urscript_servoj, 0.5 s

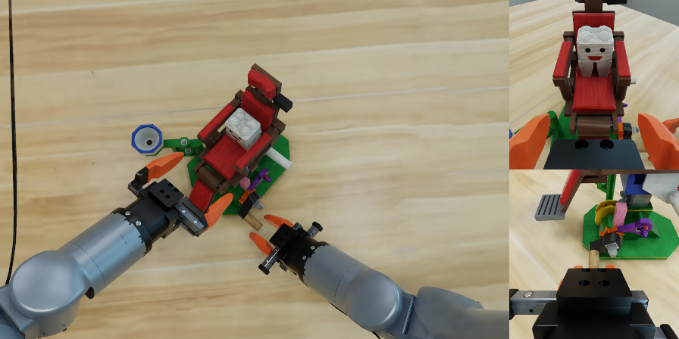R joints 64 116 -33 -42 -15 12, 261 -18 43, 54 54 -64, 70 -71 0, 29. L joints -49 98 -34 -36 3 -2, 317 62 159, 61 -63 -48, -71 -70 1, 85. Camera 138 1 756, 30 -2 -95, -8 -100 0
servoj([1.1102, 2.0307, -0.5692, -0.7398, -0.2552, 0.2122]) # right
rq_move(173) # right
servoj([-0.8468, 1.7052, -0.5854, -0.6211, 0.0591, -0.0291]) # left
rq_move(16) # left

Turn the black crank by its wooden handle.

servoj([1.1016, 2.0642, -0.5883, -0.7552, -0.2488, 0.2054]) # right
rq_move(176) # right
rq_move(13) # left
